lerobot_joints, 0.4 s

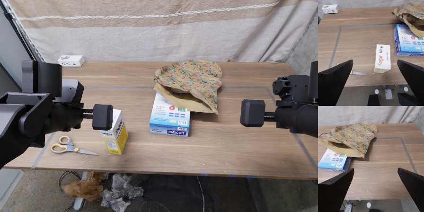R joints 0 71 73 -43 0 1, 359 -252 270, 76 0 -65, -2 -100 -2, 86. L joints -2 74 73 -46 0 1, 357 239 249, 70 -2 -72, -5 -100 -2, 86. Camera 47 18 614, 69 4 -73, 3 -100 -2
{"right_j1.pos": -0.5, "right_j2.pos": 71.3, "right_j3.pos": 73.2, "right_j4.pos": -42.8, "right_j5.pos": -0.3, "right_j6.pos": 1.0, "right_grip.pos": 100, "left_j1.pos": -1.8, "left_j2.pos": 73.6, "left_j3.pos": 73.5, "left_j4.pos": -45.8, "left_j5.pos": 0.0, "left_j6.pos": 1.3, "left_grip.pos": 100}

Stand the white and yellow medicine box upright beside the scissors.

{"right_j1.pos": -0.5, "right_j2.pos": 71.3, "right_j3.pos": 73.2, "right_j4.pos": -42.8, "right_j5.pos": -0.3, "right_j6.pos": 1.0, "right_grip.pos": 100, "left_j1.pos": -5.8, "left_j2.pos": 79.0, "left_j3.pos": 73.1, "left_j4.pos": -50.6, "left_j5.pos": 1.7, "left_j6.pos": 2.1, "left_grip.pos": 100}
